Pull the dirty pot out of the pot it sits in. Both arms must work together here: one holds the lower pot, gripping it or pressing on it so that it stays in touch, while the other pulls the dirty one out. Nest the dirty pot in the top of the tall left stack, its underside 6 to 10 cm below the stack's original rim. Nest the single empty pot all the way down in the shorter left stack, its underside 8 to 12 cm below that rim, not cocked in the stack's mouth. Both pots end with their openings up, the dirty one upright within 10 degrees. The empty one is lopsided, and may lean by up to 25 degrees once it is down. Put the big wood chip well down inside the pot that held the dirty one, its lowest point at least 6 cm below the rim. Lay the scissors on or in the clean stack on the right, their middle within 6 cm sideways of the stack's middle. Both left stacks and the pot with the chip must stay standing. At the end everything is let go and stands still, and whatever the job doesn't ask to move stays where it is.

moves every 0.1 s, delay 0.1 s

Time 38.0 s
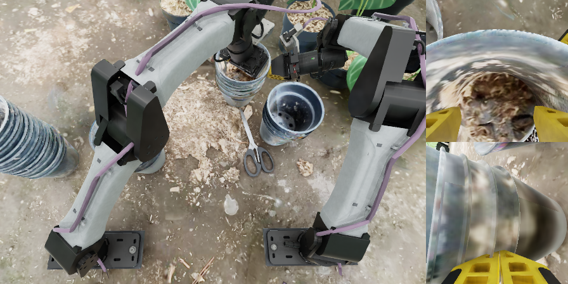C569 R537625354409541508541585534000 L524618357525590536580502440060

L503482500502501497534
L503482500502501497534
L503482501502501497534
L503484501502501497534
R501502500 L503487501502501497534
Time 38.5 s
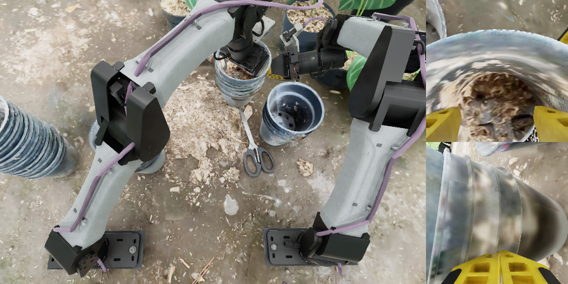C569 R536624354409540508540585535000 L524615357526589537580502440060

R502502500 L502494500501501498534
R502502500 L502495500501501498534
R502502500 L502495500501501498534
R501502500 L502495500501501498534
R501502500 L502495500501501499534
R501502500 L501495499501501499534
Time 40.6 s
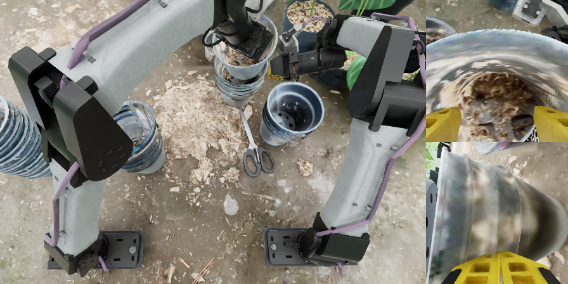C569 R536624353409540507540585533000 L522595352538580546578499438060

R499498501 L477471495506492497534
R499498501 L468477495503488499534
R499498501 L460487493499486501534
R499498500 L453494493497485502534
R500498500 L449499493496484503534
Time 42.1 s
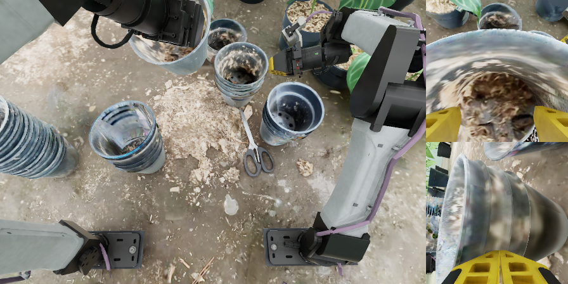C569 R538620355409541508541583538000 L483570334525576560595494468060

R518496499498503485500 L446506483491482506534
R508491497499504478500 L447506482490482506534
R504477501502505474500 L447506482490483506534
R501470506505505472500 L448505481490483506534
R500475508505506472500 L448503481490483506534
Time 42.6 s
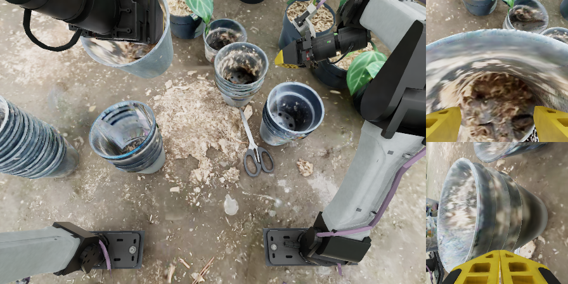C569 R542611355421560513560570539000 L465565327514579560599493486060

R501485506503508472500 L449500480491483505534
R501491506503509472500 L449497480491483505534
R499492505503509472540 L449496480492483505534
R498492505504509471540 L449496480491484505534
R496493504504509471526 L450499479491484504534
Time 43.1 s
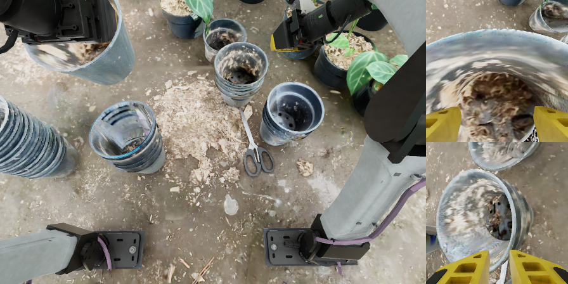C569 R538602354443580520579546540028 L450562321505582557600493501060

R496494505505510471500 L450501478490484504534
R498495505505509475500 L452503477490485504534
R501496507505509479500 L453502477490486503534
R507498509504508485500 L454503477491487503534
R510499510503507491500 L455504477491487503534
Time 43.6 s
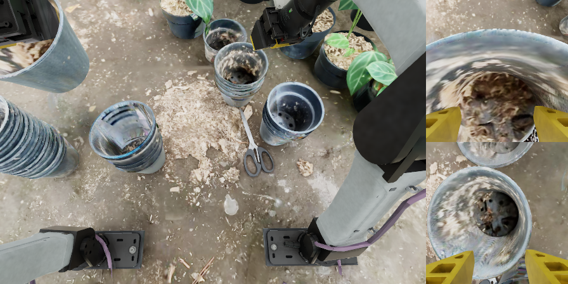C569 R532600352472592525591518538042 L430558314492584553597495522060

R511498510503506495500 L456506477491487503534
R509497510503504497500 L456506477491488502534
R507496510503503498500 L455507478492488502534
R506496509503503498500 L456508478492488502534
R505497508503502499500 L457509478492489501534
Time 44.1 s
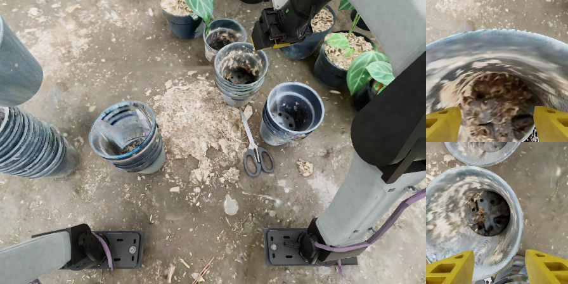C569 R534599353476593528593513535042 L412557306482585549592497540060

R503500506 L458511478491490501534
R502501505 L458513479491491500534
R500501503 L459515479491491500534
R500502503 L461519481491490499534
R500503502 L464522484490489499534
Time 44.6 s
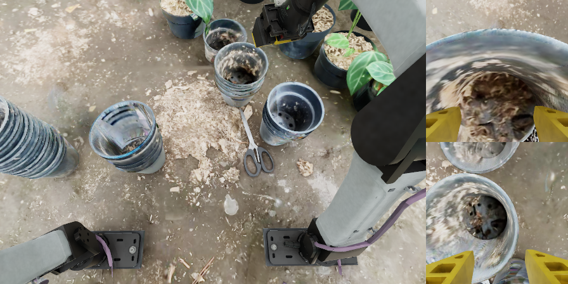C569 R534599354477593530593512534042 L396558298474586544585499553060

R500503501 L475521490491492498534
R500503500 L482524496492495498534
R500503500 L486529499492497498534
R500503500 L488526499492497498534
R500503500 L490522498494497498534
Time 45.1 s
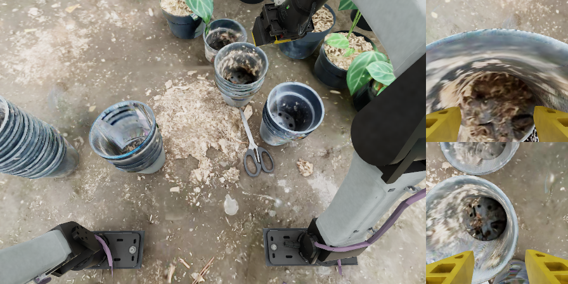C569 R534598355477593530593512534042 L391564296473589538582500557060

R500503500 L491518499495497499534
R500503500 L491521498495497499534
R500502500 L492519498495498499534
L492517497495498499534
L492515497495498500534
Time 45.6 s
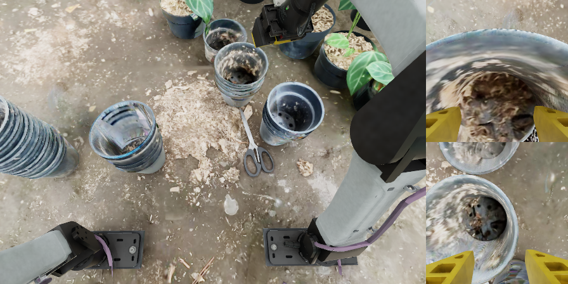C569 R534599355477593529593512534042 L390568296474589538582500557060

L493517497495497499534
L493518497495497499534
L493516497495497499534
L493512497495497499534
L494510496495497499534
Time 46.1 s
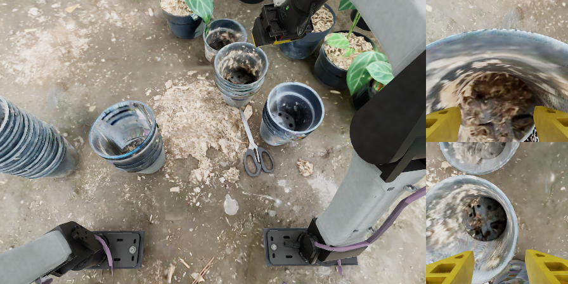C569 R534599355477593530593512534042 L390571297474589538582500557060

L494509496495497499534
L494510495495497499534
L494510495495497499534
L495509495495497499534
L496508497496498499534
L497507498496499499534
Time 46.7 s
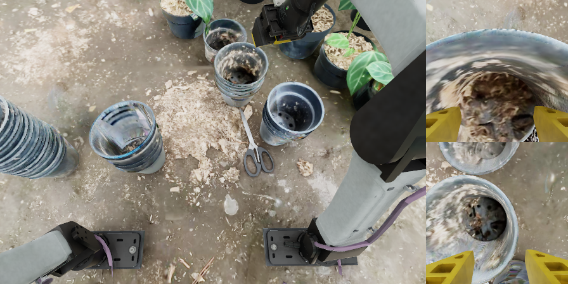C569 R534599355477593530593512534042 L389572296474589537581500558060

L498506497497499499534
L500504497497499499534
L501501497498499500534
L501500499499500500534
L501499500500500500534
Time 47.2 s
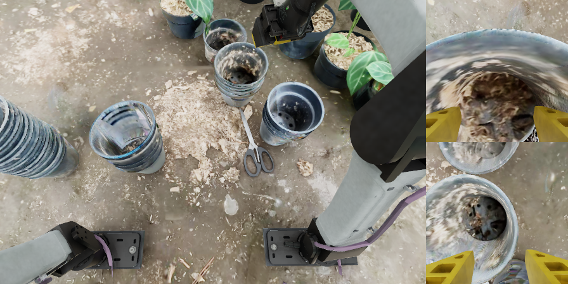C569 R534599355477593529593512534042 L389573295474590533581502559060

L501499501500500500534
L501499501500500500534
L501499501501500500534
L500499501501500500534
L500498501501500500534
L501498501501500500534
L501498501501500500534
L500498501501500500534
R502510503 L500507501500500500534
R505520506499500502500 L500516501500501500534
R506530508 L500525501500501499534
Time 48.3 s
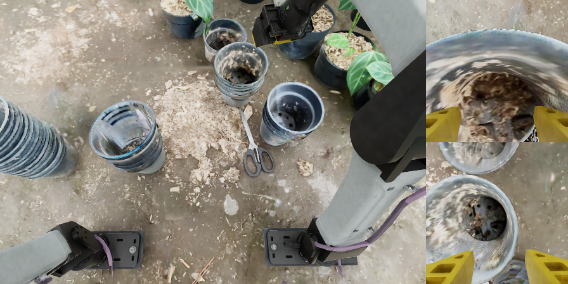C569 R534599355477593530593513534042 L389575295474591532580502560060

R506540508498500503500 L499529501500500500534
R503540507 L499523504502501501534
R499535508 L499519504502501501534
R497528508 L499516503502501501534
R497524507 L500516501501501500534
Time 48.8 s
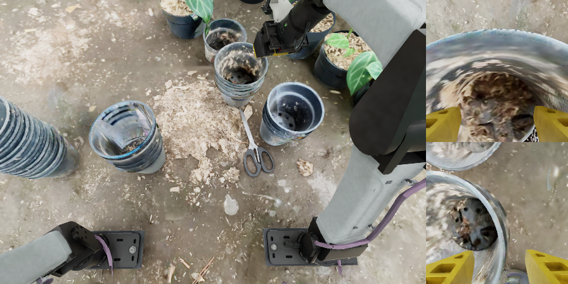C569 R536612358475593528593516532042 L388586295475592530580502560060

R497518505 L501511500501501500534
R498513502 L502505500501501500534
R498509501500498500495 L503502500501501500534
R498508498500498500495 L503502499501501500534
R498508498499498500490 L502503499501501500534
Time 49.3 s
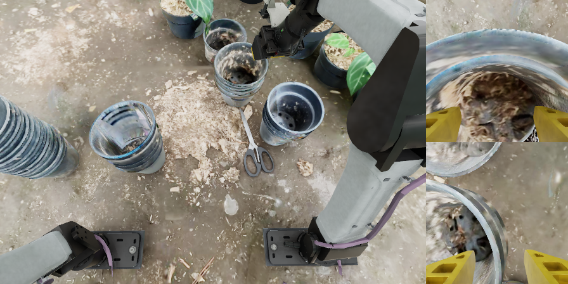C569 R536615359474592529593516533037 L388588296474592531580503560060

R499508497499498500490 L502503498500501500534
R499506497499499500490 L503503499500501499534
R499505498499499499490 L502502500500501499534
R499502499500499500490 L502502499499501499534
R499501500500500500490 L502502499499501499534
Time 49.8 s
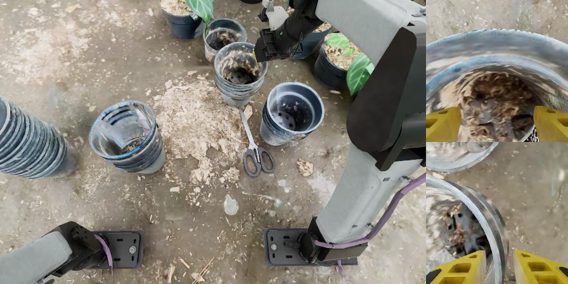C569 R536617359474592528593516534020 L388588296474591532580502560060

R499500500500500500491 L502502499499501499534
R499500500500500500493 L502502499499501499534
R500500500500500500495 L502502499499501499534
R500500500500500499495 L502502499499501499534
R501500500500500499495 L502502499499500499534
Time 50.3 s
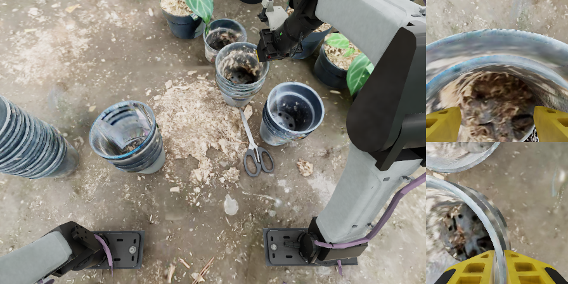C569 R536617359474592529593516534006 L388588296474591532580502560060

R499500499499500500495 L502502499499500499534
L501502499499500499534
R500499499500501501505 L501502499499500499534
L501502499499500499496
L501502499
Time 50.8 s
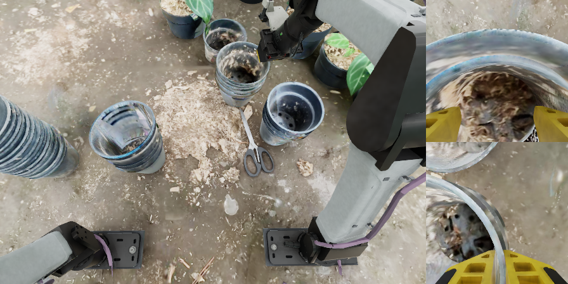C569 R536617359474592529593515534006 L388588296474591532580502560060

L501502499
hold
hold
L498499500
L498499500
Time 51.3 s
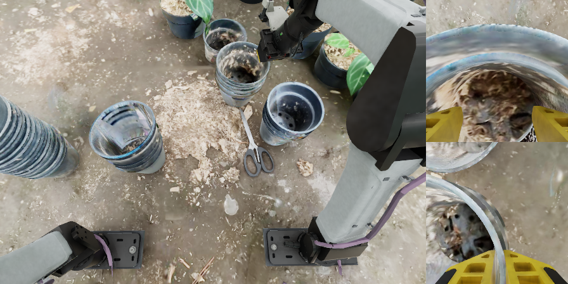C569 R536617359474592529593515534006 L389589295476592531581501559057

L498499501
R502499503 L498499501
R505499506 L498498501
R507499510 L498488500
R510498513 L499478501
R512498516 L499464501
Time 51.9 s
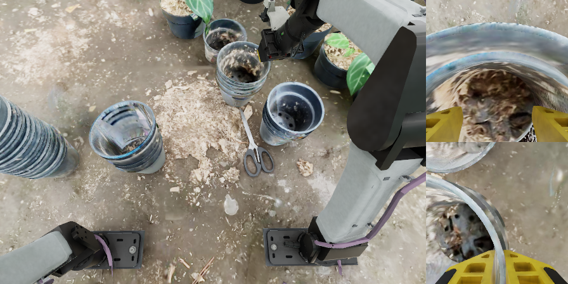C569 R537617359473592528593517533006 L389588295476592530581502559057

R514498518 L499455501
R515497520502499497500 L507457505502503501500
R516497521503498496500 L515463509502506500500
R514496519504498496500 L526476515502508500500
R511497514504498496500 L531482520503509500500
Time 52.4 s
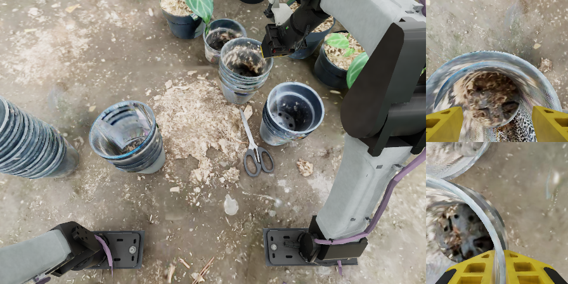C569 R539618363471592525593521532006 L391572299476591534584502554057

R509496511504499496531 L533488523504508500500
R508496510504499496531 L530488526505505500500
R508496510504499496519 L529489528506505500500
R509496510504499496500 L527489529507505501500
R509487510504499496500 L526490530508505502495
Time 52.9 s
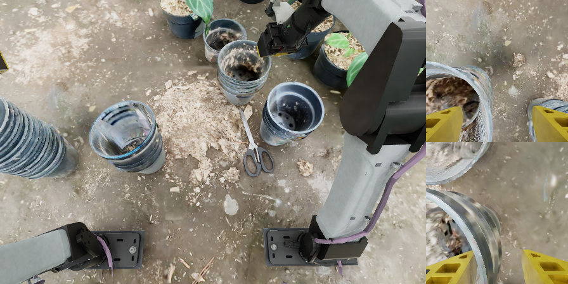C569 R540617364471592526592520533036 L407571308485591538592499539057

R509479507503500497500 L525489532509505502495
R504470498502501497500 L525490535510505502490
R500466488 L525491537511505502490
R493472473500502498500 L525494537511505502490
R487471463502503498500 L525495538512505502494
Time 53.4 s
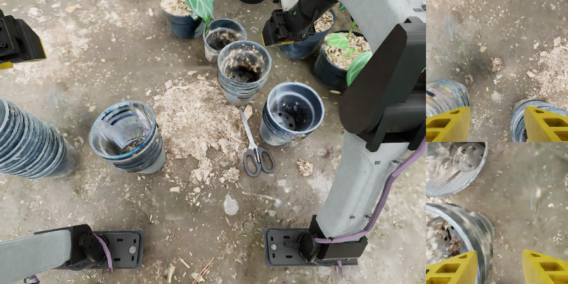C569 R542610366474592529593516533036 L421572318490590543597498526041

R483470456504504499500 L525499538511505501500
R477470458506504499500 L525503538510505501500
R476476462508505499500 L525507537509505501500
R478485463507506499500 L526508537509504501500
R480490463507507499518 L526509537510505501500
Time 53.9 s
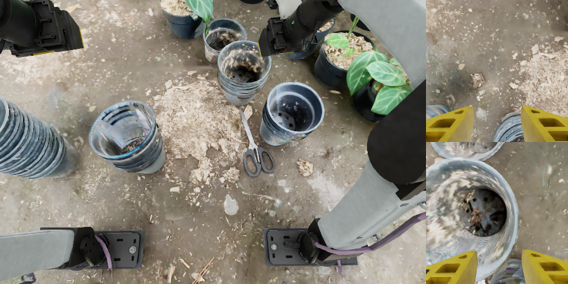C569 R536603348477592533594512531036 L433577329496587549599497513039

R480491464508507499518 L526509538511505501500
R480493465508507499509 L525509538511506500500
R480494465508507500500 L526508539512507500500
R480498465508507500500 L527508540512508500500
R481502464508507500500 L530508540512510500500
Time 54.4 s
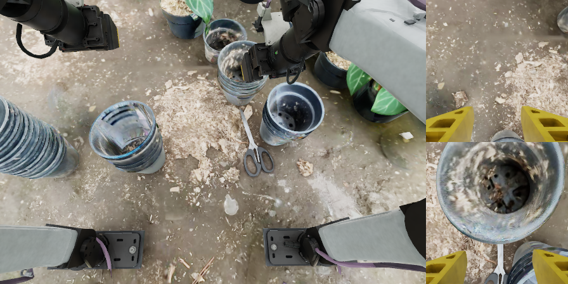C569 R528603334480590538595509529054 L444583338500585553600497504039

R482503466507507500500 L530507540512510500500
R483504467507507500500 L532507539511510499500
R483506468507508500500 L533507539511510499500
R485508467507508500500 L533506538511510499500
R487510467507508500500 L533503539511510498500
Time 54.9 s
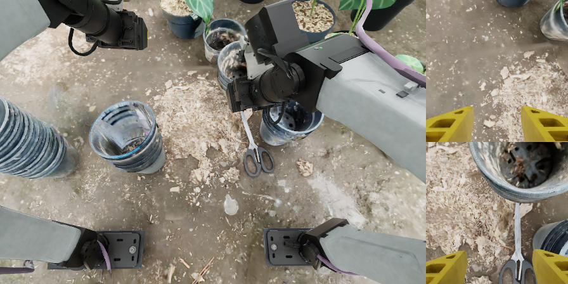C569 R520607318482589543596506527054 L455592349506582557600499491039

R489511468507509500500 L534500540512509498500
R494515470509510500500 L535496541513509498500
R499519472510511500500 L536495541513509497500
R511522484515514500500 L536495541513509497500
R519521495519517500500 L536496541512509497500
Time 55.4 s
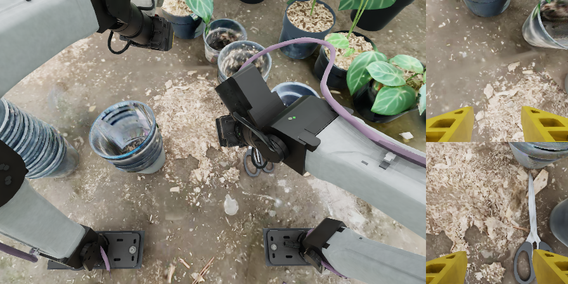C569 R516617303488586549597501523054 L468600361514580559597500477039

R522524504518515501500 L536496541512509497500
R518522508515511502500 L535496538511509497500
R511513510512508503500 L526492530510507497500
R505510510510505504500 L523491527509505497500
R504510509508504503500 L520489525509505497500
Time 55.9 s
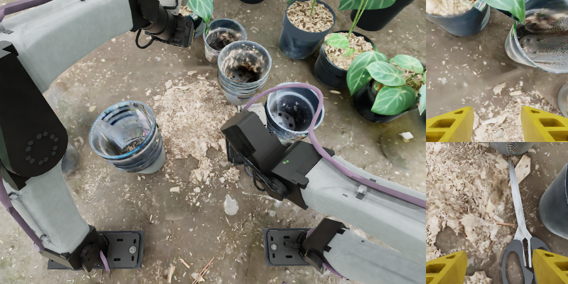C569 R522627302494581559599497514054 L478605369519578560595501468039

R505515505505504502500 L520489525509504497500
R506514503504503501500 L519491521508504497500
R505510503504503501500 L516492518508503498500
R505508503504503501500 L514490517508503497500
R505508502504502500500 L513489517508503497500
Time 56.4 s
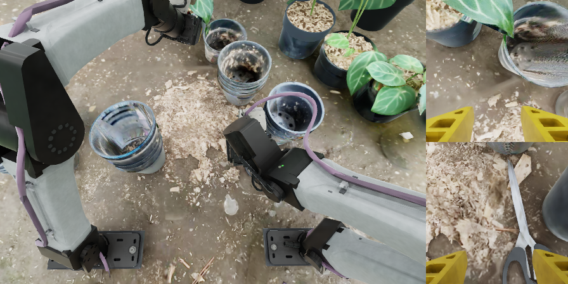C569 R523633303494579562599499512054 L483607374522576561593502464039

R505509501503502500500 L512488518508503497500
R506509500503502500500 L513488518507503497500
R506508500503502500500 L513489517507503497500
R506505500502502500500 L511489514507502497500
R505503500 L509490511506501497500
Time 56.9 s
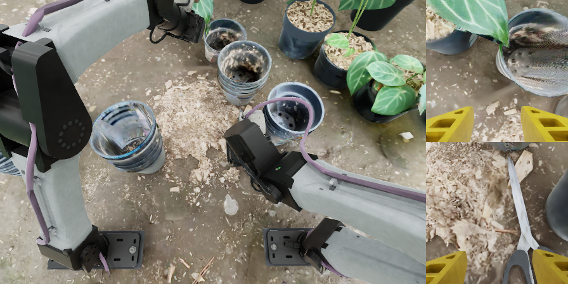C569 R523636304493578562599499511054 L485607376524575562593502462039

R504501500 L507489511506501497500
R504501499 L507489511506501497500
R504501498 L506489511506501497500
R504501498 L506489511506501497500
R504501498 L506490510505500498500
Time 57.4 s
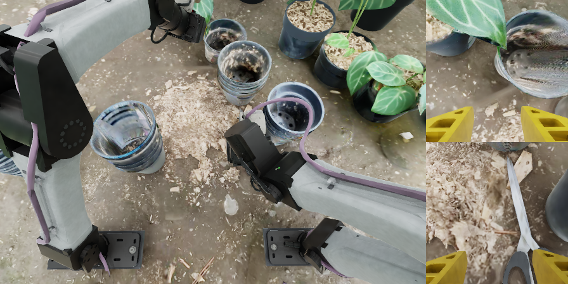C569 R524636304494578563599500511054 L486607377525574563592502461039

R504500499 L504492507504500498500
R502498500 L502495504
R500497501 L501498501
R500497501
hold
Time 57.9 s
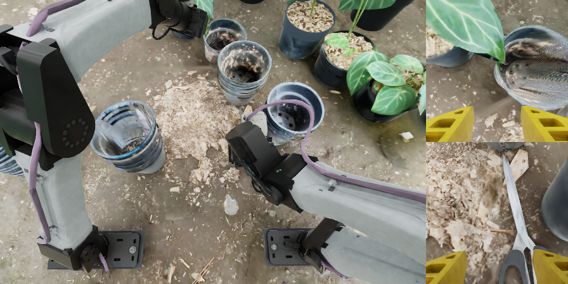C569 R525636304495577563600499510054 L487604379526571566592502461039

hold
hold
hold
R506506494496496498495 L501505502500495499500
R512511489492493497495 L503508506500490497500
R519518482487488495490 L505514511501484495500
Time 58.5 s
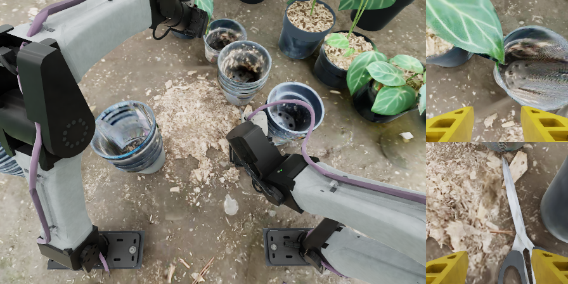C569 R526636304495577563599498510051 L488604379526570566593501462039

R521524476483484494490 L505519515502479493500
R518527475482482494490 L503518518503475492500
R513527475481481495494 L501515520504473492500
R505523481486484497500 L500512522505471491500
R500521486490488499500 L499509523505471491500
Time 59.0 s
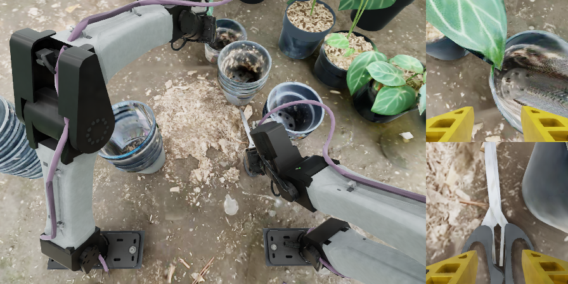C569 R535643298494587549597494524036 L493614384515568571599493486039

R498520489492491500500 L497510520505471491500
R496518495495494501500 L495512518505471492500
R495515500497496502500 L493515515503477495500
R494514501499497502500 L493516514502484497500
R495509501499497503500 L491519512501490499500
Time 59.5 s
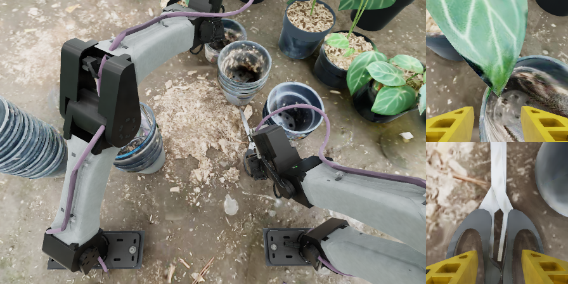C569 R535650296493590544595493529035 L496619390502564577598483511039

R496508499498498502500 L491521510501493501500
R497508497497498502500 L492521510501495501500
R498508495497498501500 L493518511501495501500
R498508495496498501495 L493510509502496501500
R499508494496498501495 L492503507502496501500
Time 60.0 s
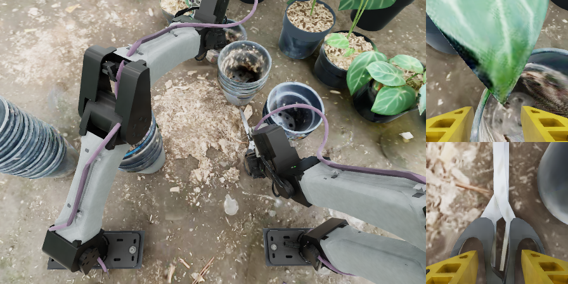C569 R534650297491589546595494530034 L497627392501565576598483513039

R500508494496498500490 L491498504502496501500
R501507494496499500490 L491498504502496501500
R502507494496499499490 L490499504501496502500
R504507494497500498490 L490499503501496502500
R506507494497500497490 L491499503501496501500
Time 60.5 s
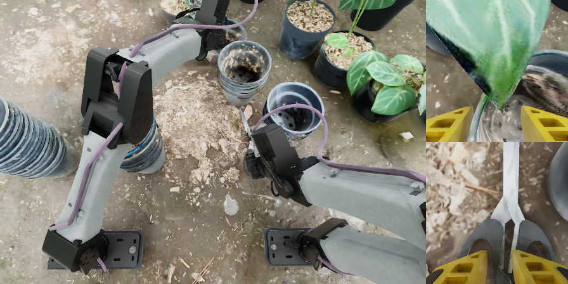C569 R533650297488588545595497532018 L497627393500564577598483514039

R507507494497500497492 L492502502500497501500
R507507494497501496494 L494502501
R508507494497501496495 L497502500
R509506494497501496500 L499502500
R509506493497501496500 L501502499
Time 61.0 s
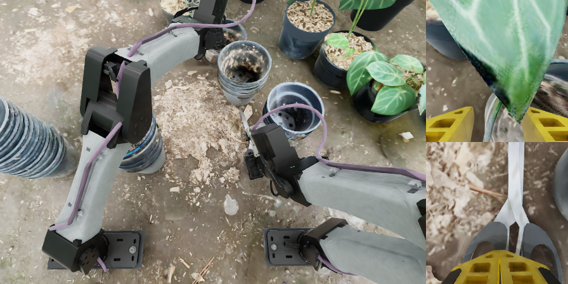C569 R532650298486588545595498533000 L494627394497563577597484517039

R509506493496501496500 L501502499
R509506493496501496500 L501501499
R509506493497501496500
R508506494497502496500
R508506494497502496500 L501501499499501500495
R508506494497502496500 L501501499500501500495
R508506494497502496500 L501501499500501500490
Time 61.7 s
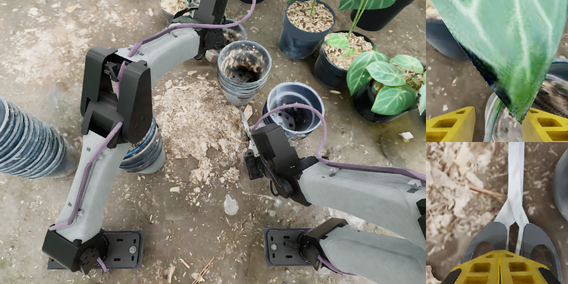C569 R532650298486588545594498533000 L494627394497563577597484517034

R508506494497502496500 L501501499499501500490
R508506494497502496500 L501501499499500500490
R508506494497502496500 L501501499500500500490
R508506494497502496500 L501500499500500500490
R508506494497502496500 L501501499500501500491
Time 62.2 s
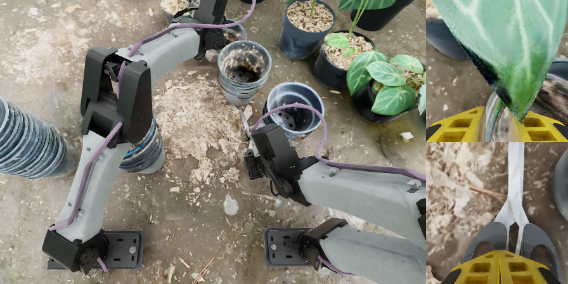C569 R532650298486588545594498533000 L494627394497564577597484517017

R508506494497502496500 L501501499500500500493
R508506494497502496500 L501501499500500500494
R508506494497502496500 L501501499500500500495
R508506494497502496500 L501501500500500500495
R508506494497502496500 L501501500500500500495
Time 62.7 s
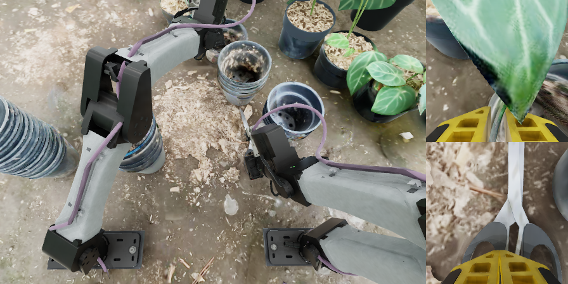C569 R532650298486588545594498533000 L494627394497564577597484517010

R507503491497502496500 L501501500500500500505
R505500488497502496500
R501500480497502496500
R496499474497502497500
R489495472 L497495500
R487492473497501502500 L495490500
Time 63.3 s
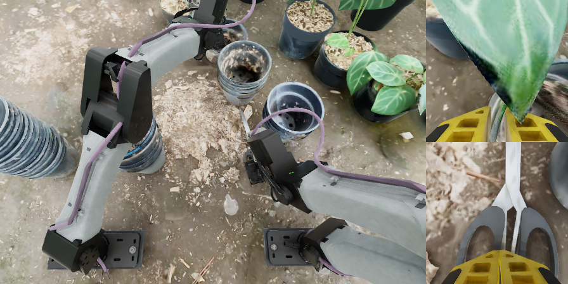C569 R532650292492589544594492533000 L494627394497564577597484517010

R490492482498502503500 L495490500
R489485489500503504500 L490483498
R488478492501503505500 L484477497
R487479495501502506500 L482475496
R486482501502502506500 L482473497
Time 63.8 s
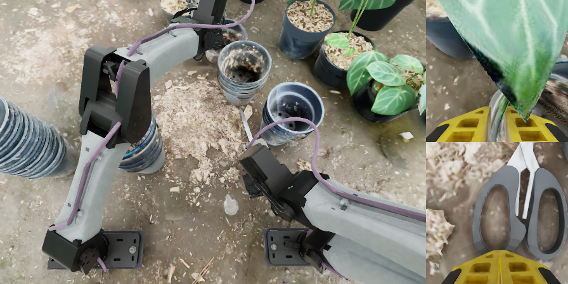C569 R532647284495591541594491532000 L492628393497564576597484517010

R487487505502501506500 L485471498
R486488506502500506500 L488469498
R484488508503500507500 L490467498
R484487509503500507500 L492467499503501499500
R484488508503500507500 L494467500503501499500
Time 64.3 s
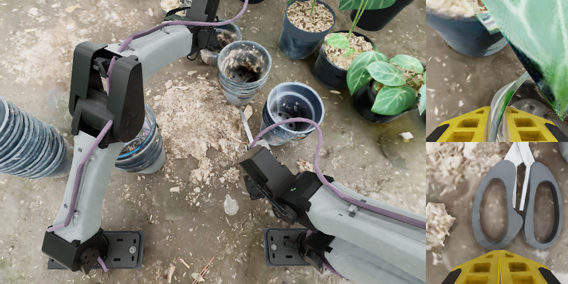C569 R532646284495591541595491531000 L489627392496566575597486518010

R488492505502499505500 L495468501504501499500
R492496501501499504500 L496468501504501499500
R496500500 L496467501504501498500
R497500500 L496467502504501498500
L497469502504501498500
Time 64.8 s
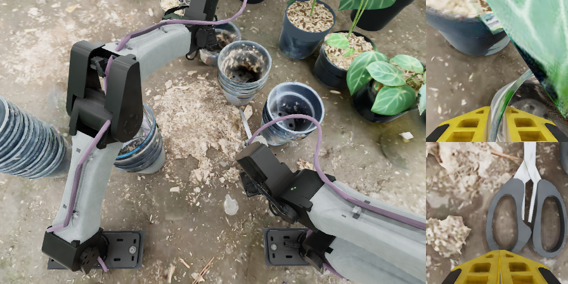C569 R529644286491590543595495531000 L488625392496566575597486517010

L498477502504501499500
L500491501
L501503500
R501501499 L501509500
R502501499 L501508500
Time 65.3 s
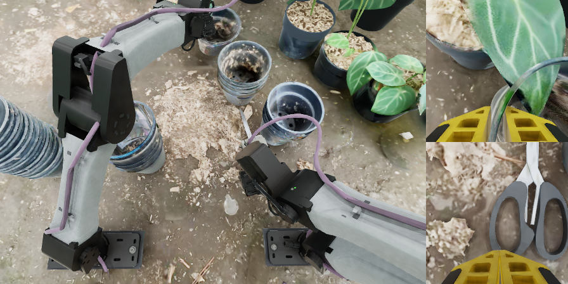C569 R529644286490590543595496531000 L487617392498563577597484516010

R502501499 L501507501
R502501499 L501506501
R502501499 L501505501
R502501499 L501505501
R502501499 L501506500
R502502499 L501506500
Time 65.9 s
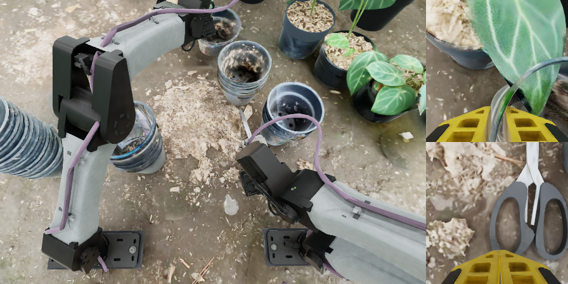C569 R529644286490590543595496531000 L487617392498563578597484516010

R502502499 L500506500
R501502499 L500506500
L500506500
L500506500
L501504500
